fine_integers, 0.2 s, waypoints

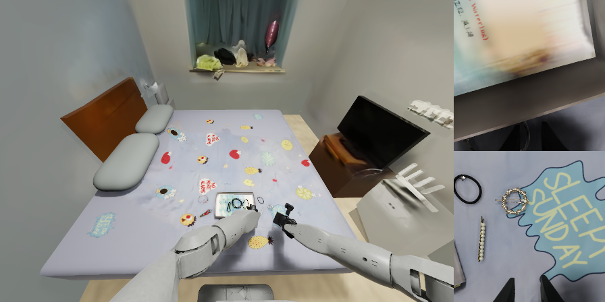R 484 -271 125, 57 -6 -82, -40 -89 -22, 19. L 477 -93 23, 7 -4 -100, -30 -95 2, 16. Base. Camera 155 62 1042, 71 0 -70, 0 -100 0
48397,-27074,12510,-28275,7095,-9107,1871,47731,-9308,2270,30725,-4714,1185,1567,0,0,0

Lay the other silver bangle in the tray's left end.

48393,-27094,12497,-28228,7111,-9101,1986,47656,-9224,1846,30728,-4749,1008,0,0,0,-11
